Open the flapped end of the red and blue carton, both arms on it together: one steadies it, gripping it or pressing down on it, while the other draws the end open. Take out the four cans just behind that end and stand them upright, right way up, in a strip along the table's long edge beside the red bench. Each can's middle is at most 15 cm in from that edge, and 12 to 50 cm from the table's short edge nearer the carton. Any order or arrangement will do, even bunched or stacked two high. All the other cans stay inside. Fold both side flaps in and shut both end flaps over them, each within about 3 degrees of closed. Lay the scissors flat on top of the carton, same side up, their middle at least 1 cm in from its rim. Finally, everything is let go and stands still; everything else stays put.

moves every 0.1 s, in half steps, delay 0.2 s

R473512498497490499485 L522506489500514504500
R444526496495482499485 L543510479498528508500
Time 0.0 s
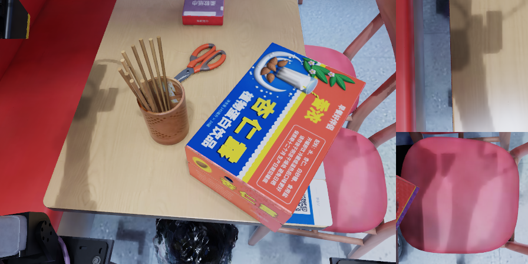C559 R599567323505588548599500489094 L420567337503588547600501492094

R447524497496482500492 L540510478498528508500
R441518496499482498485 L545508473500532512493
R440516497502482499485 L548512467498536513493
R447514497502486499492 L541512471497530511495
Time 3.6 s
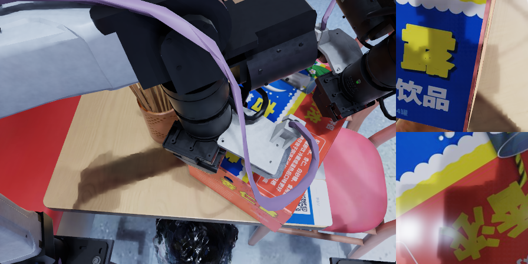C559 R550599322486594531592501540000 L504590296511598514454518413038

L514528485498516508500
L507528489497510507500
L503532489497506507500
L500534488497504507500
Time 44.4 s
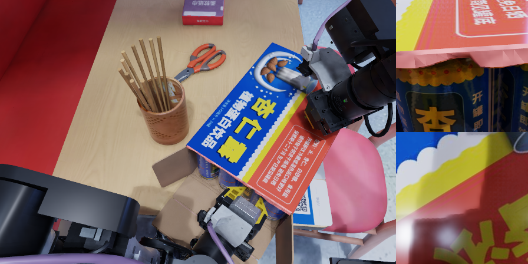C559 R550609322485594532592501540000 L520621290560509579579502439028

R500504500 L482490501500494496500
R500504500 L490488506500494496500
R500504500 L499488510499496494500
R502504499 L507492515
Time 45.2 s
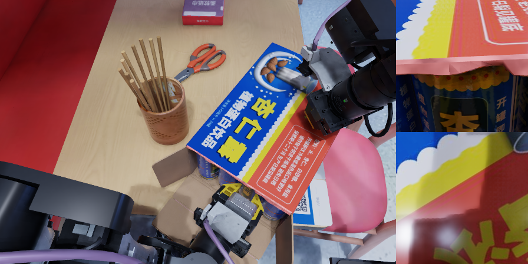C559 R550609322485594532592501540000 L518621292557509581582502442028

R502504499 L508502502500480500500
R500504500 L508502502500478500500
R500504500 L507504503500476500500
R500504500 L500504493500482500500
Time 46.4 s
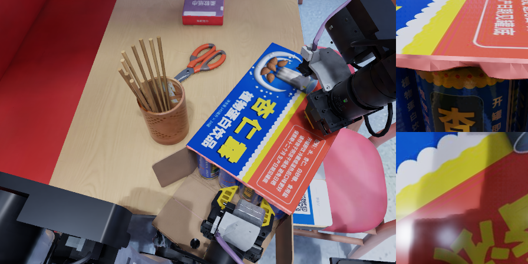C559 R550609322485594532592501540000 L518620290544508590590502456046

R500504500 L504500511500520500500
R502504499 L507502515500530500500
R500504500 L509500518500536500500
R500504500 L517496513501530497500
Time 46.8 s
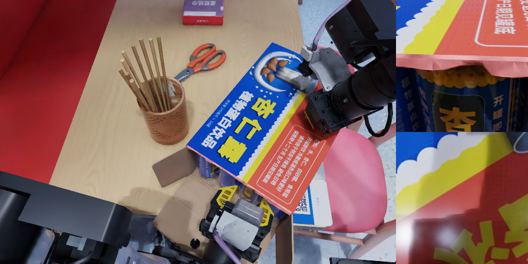C559 R550609322485594532592501540000 L518620290546509589589502454046

R502504499 L523494507501522497500
R500504500 L523492503500514496500
R500504500 L519498508502510499500
R500504500 L520500509502508499500
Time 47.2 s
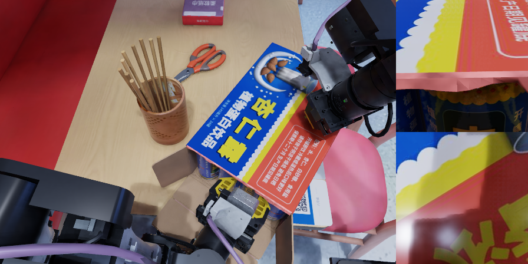C559 R550609322485594532592501540000 L519621294555509583583502444046

R500504500 L517500509502506499500
R500504500 L513502506
R500504500 L510504505
R500504500 L509504507
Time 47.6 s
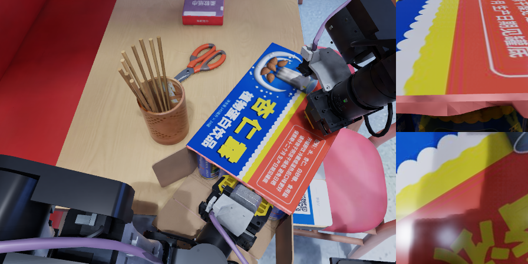C559 R550609322485594532592501540000 L520620294557509582582501443046

R500504500 L510504505
R500504500 L510504505
R502504499 L510502505
R500504500 L510504505
R500504500 L510504505
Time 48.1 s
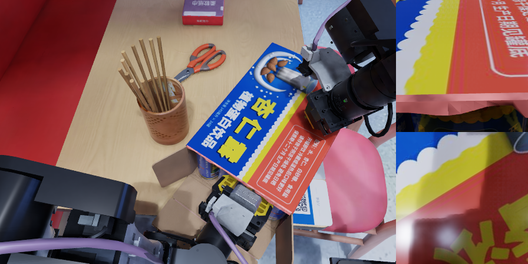C559 R550609322485594532592501540000 L520620294557508582582501443046

R500504500 L510504505
R502504499 L510504505
R500504500 L513502511
R500504500 L515504514
R500504500 L515502514500504500494
R502504499 L517502513500504500494
R500504500 L514504512
R500504500 L514502512
R500504500 L514504512
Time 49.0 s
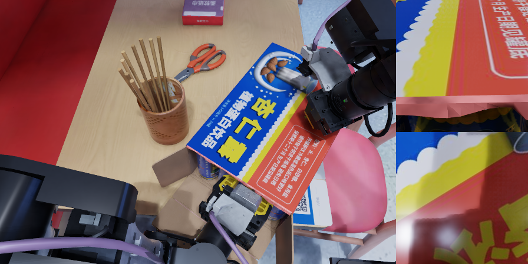C559 R550609322485594532592501540000 L520620295557508582582501443045

R500504500 L514504512500504500490
R502504499 L514502512
R500504500 L514504512
R500504500 L514502512
R502504499 L514502512
R502504499 L508502502
R500504500 L500502493
R500504500 L492502484
R500504500 L487500475
R500504500 L480500467
R502504499 L475500466
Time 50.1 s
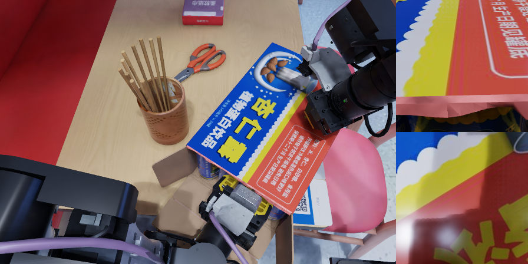C559 R550609322485594532592501540000 L520620295557508582582501443045

R502504499 L478498476498502501494
R500504500 L486496488
R500504500 L500500500500500500500
R502504499 L500500500
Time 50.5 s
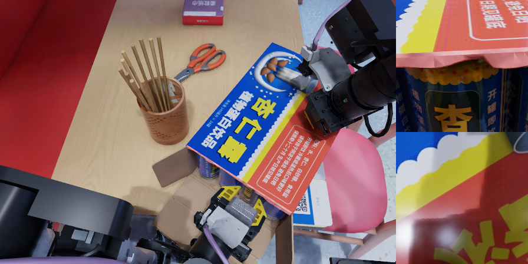C559 R550609322485594532592501540000 L518621290559509581581502441035

R500504500
R500504500 L500502496
R502504499 L500502496
R502504499 L500502496
R502504499 L500502496
R500504500 L500502496
R500504500
R502504499 L497502502500508500492
R502504499 L492504507500516500492
R502504499 L490504506500522500500
R502504499 L490502511499526498500
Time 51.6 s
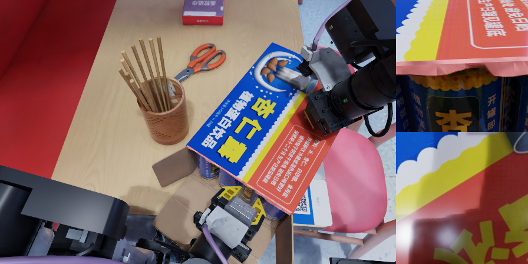C559 R550609322485594532592501540000 L518620290560509580580502440030

R500504500 L503496510498520497500
R500504500 L514492508500514496500
R502504499 L520490506500510496500
R502504499 L521490508500508496500
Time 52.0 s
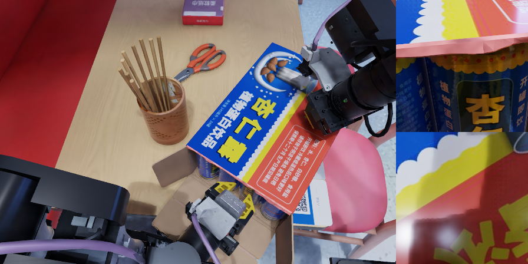C559 R550609322485594532592501540000 L516622292565510575575503434028

R500504500 L517492506500496496500
R502504499 L513494502500488496500
R500504500 L510498501501478497500
R502504499 L505500504499472498500
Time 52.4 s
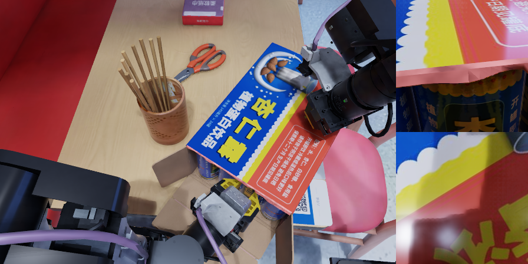C559 R550609322485594532592501540000 L518621293567509573574502432028

R502504499 L505500504499470498500
R502504499 L503500505499470498500
R500504500 L503500505498470497500
R500504500 L504502502498468497500
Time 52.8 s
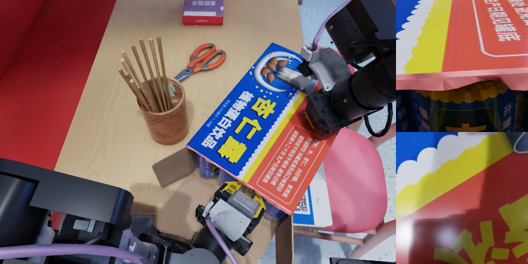C559 R550609322485594532592501540000 L519620292557509581582503442028

R502504499 L499502498498478497500
R502504499 L496502493498486497500
R502504499 L494504494498494497500
R502504499 L490502492
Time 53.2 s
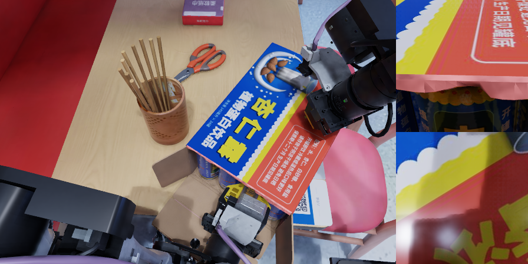C559 R550609322485594532592501540000 L520620292547509588588503452028

R500504500 L490502487
R500504500 L490502487
R502504499 L490500495500506500519
R502504499 L488498500502514499519
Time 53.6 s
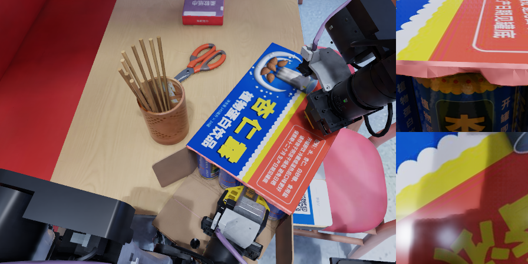C559 R550609322485594532592501540000 L519620291546509589589502454028

R500504500 L488498503501522497511
R502504499 L495492499500528496500
R502504499 L502490499500522496500
R502504499 L504488500499516494500
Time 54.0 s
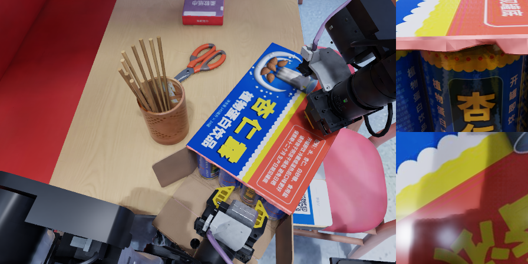C559 R550609322485594532592501540000 L517622290550509586586503450046

R502504499 L508488498499510494500
R502504499 L504490500498506497500
R500504500 L501492502
R500504500 L499492503
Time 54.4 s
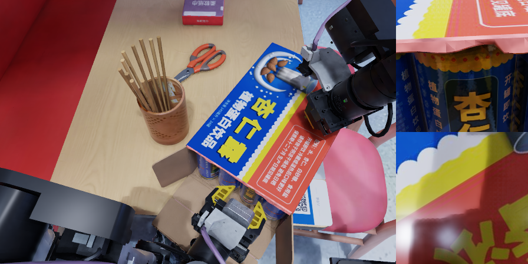C559 R550609322485594532592501540000 L517621290557509582582503442046

R500504500 L498496504
R502504499
R502504499
R502504499
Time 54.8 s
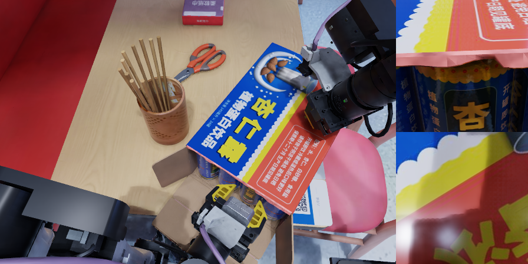C559 R550609322485594532592501540000 L517620290558509581581501441046

R502504499
R500504500 L502500503500502500489
R502504499 L501500506500502500489
R502504499 L504500507500504500494
